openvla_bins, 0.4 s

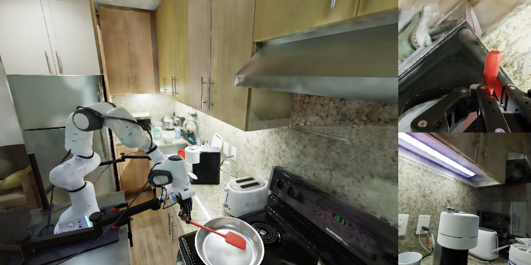R -54 446 952, 16 96 25, 29 -28 91, 16. Camera 863, 0 -95 -30

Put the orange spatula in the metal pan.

128 128 128 128 128 128 1
